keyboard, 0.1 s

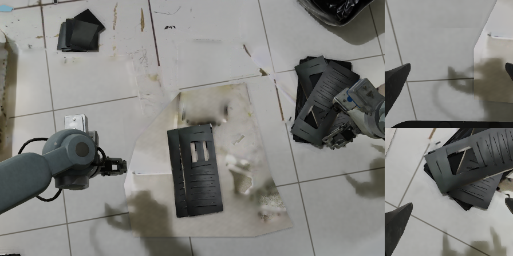R 348 1197 262, -14 98 14, 74 1 67, 101. L -220 1208 149, 0 100 0, 99 0 12, 101. Camera 1331, 0 98 21, 100 0 0

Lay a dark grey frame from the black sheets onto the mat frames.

R> a1 f6 w5 k2 q4 l1 L> a6 r12 s2
